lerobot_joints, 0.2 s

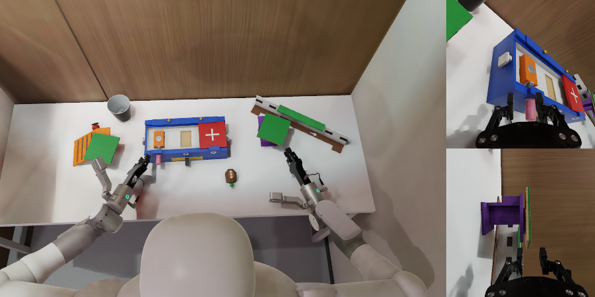R joints 10 68 -48 -95 -29 3 -30, 515 -290 91, 93 37 0, 0 0 100, 24. L joints -36 71 72 -113 -118 -23 9, 504 226 91, 89 -32 -31, 1 -68 73, 30. Camera 1 -25 1228, 43 -2 -90, -3 -100 1
{"right_j1.pos": 9.7, "right_j2.pos": 67.9, "right_j3.pos": -47.5, "right_j4.pos": -94.6, "right_j5.pos": -29.2, "right_j6.pos": 2.7, "right_j7.pos": -30.0, "right_grip.pos": 34, "left_j1.pos": -35.9, "left_j2.pos": 70.9, "left_j3.pos": 72.4, "left_j4.pos": -113.3, "left_j5.pos": -118.1, "left_j6.pos": -23.1, "left_j7.pos": 8.8, "left_grip.pos": 43}

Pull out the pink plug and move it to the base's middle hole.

{"right_j1.pos": 9.7, "right_j2.pos": 67.9, "right_j3.pos": -47.5, "right_j4.pos": -94.6, "right_j5.pos": -29.2, "right_j6.pos": 2.7, "right_j7.pos": -30.0, "right_grip.pos": 33, "left_j1.pos": -30.1, "left_j2.pos": 69.5, "left_j3.pos": 73.0, "left_j4.pos": -113.5, "left_j5.pos": -125.3, "left_j6.pos": -26.5, "left_j7.pos": -2.0, "left_grip.pos": 44}
